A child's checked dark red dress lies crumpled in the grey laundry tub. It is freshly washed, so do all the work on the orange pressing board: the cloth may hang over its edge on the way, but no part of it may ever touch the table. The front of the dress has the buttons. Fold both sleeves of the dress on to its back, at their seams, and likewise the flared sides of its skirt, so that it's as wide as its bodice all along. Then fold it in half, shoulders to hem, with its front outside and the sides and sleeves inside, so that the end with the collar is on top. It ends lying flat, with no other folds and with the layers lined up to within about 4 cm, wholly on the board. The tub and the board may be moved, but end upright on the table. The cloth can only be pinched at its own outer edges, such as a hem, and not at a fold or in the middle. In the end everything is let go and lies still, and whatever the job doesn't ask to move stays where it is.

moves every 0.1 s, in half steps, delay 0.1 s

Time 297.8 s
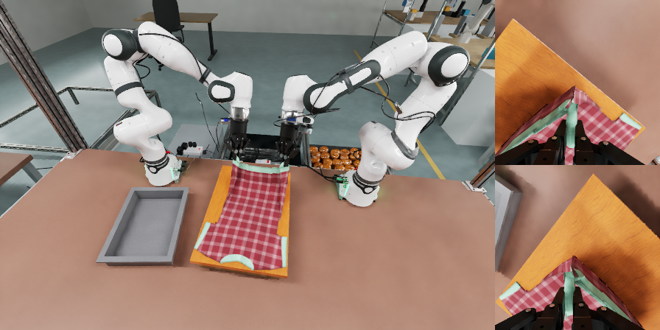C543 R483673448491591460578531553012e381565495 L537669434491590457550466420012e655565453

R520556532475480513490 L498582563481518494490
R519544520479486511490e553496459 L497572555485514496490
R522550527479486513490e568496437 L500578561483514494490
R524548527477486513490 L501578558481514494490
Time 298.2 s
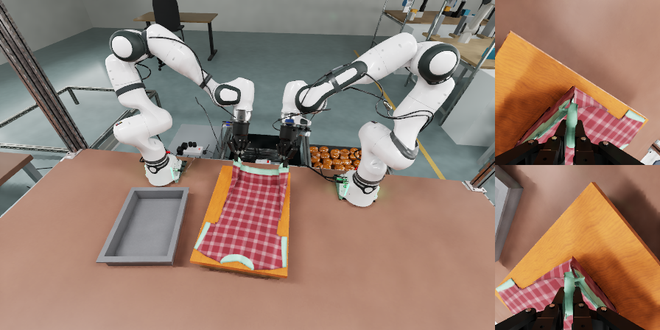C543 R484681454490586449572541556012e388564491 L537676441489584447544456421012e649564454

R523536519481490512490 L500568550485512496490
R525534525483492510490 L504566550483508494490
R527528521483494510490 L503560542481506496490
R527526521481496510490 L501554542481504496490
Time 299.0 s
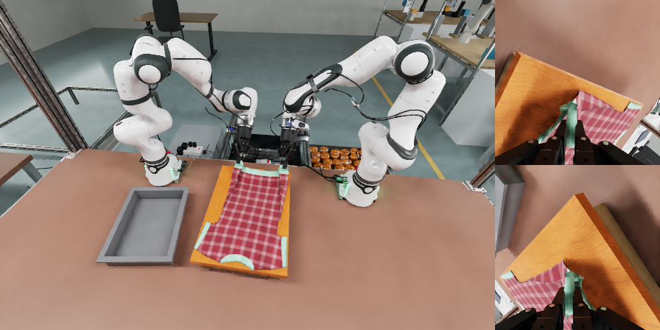C543 R486692462485574435563558552012e410569466 L539687449484571432538441429012e635563453

R521500507486496502490 L496540533496500497490
R521496505484496502490 L498540533496500497490
R521496503484496502490 L500538532493500495490
R521496503484498502490 L500538534493502495490
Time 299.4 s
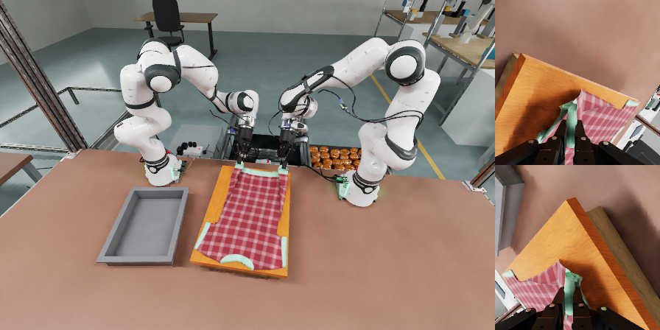C543 R487694464484571431561562549012e417573462 L539689451484568428538437432012e628564452

R520494499488498500490 L500536532
R520492497492498499490 L500532530
R519488491494498499490 L501526526
R519482488494498497490 L501522522
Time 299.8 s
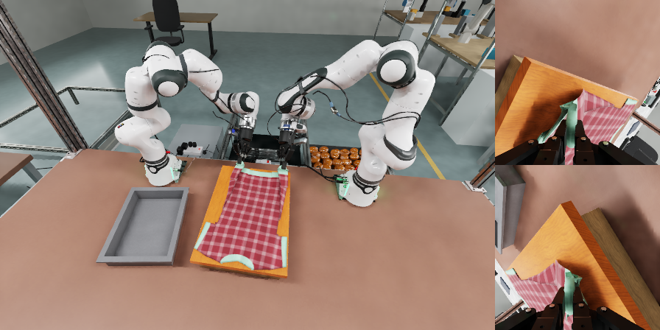C543 R487696466484569429560564548012e421575462 L539691452484566427537435434012e623565451

R519480488494498497490 L501520520
R517480490494498497490 L501520520
R513484492 L502518518
R508490497 L502516514
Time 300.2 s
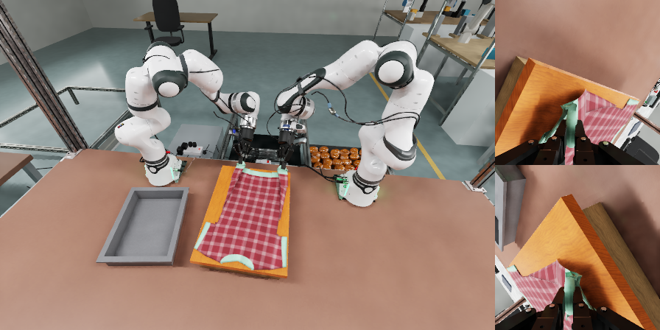C543 R489694464485567427561564547012e421575462 L539692454484566427537435433012e621565450

R504496501 L501510508
L500504502
hold
L500496498
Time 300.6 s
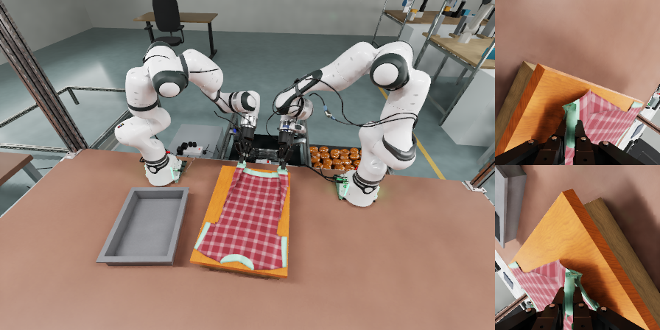C543 R489694464485567427560565547012e422575461 L539694455485567427536435433012e618566449

L500494498
L500494498
L500494498
L500494498
L499496496
L500496498
L500496498
L500496498
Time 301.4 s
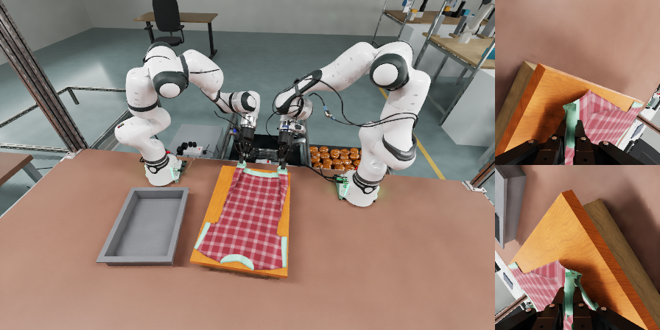C543 R489694464485567427561565547012e422576461 L539694455485567427536435433012e618566449

L500496498
L500496498
L500496498
L502496498
L502496498
L502496498
L502498498
hold
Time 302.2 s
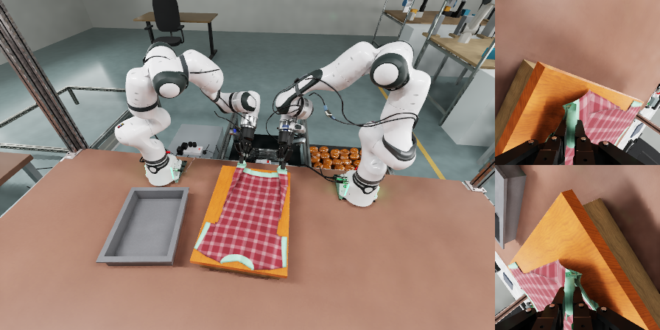C543 R489694464485567427561564547012e422576461 L539693455485567427537435433012e618565450

L504500498
L504502498
L504502498
L504502499
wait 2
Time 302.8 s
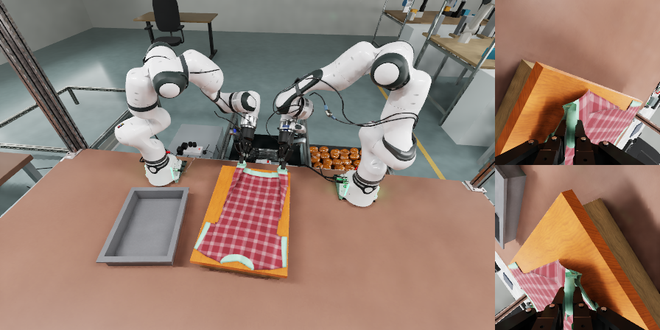C543 R489694464485567427561564547012e422576461 L539693455485567427536435433012e619565450

hold
hold
R498500498500500500514 L500500500502500500514
hold
hold
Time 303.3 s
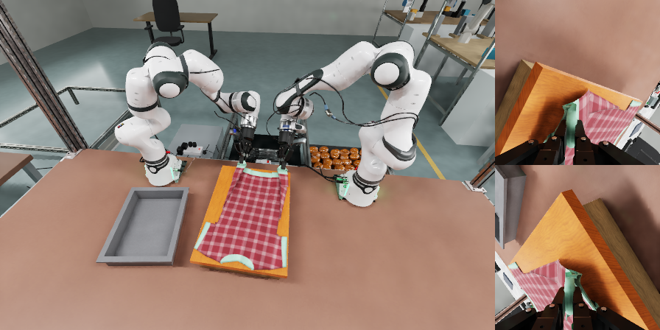C543 R489694464485567427561564547019e422576461 L539693455484567427536435433020e619565450

R500500500500500500496 L500502502502498500495
R500500500500500500490 L500502500502498500490
R500500500500500500490 L500504500502498500490
L500504500
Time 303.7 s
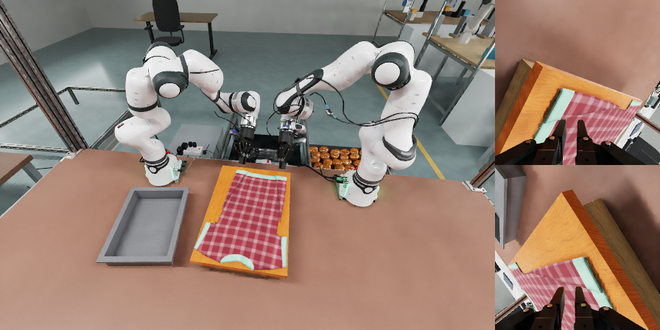C543 R489694464485567427561565547015e422576461 L539693455484567427537435433015e619565450

L502502500
hold
hold
hold
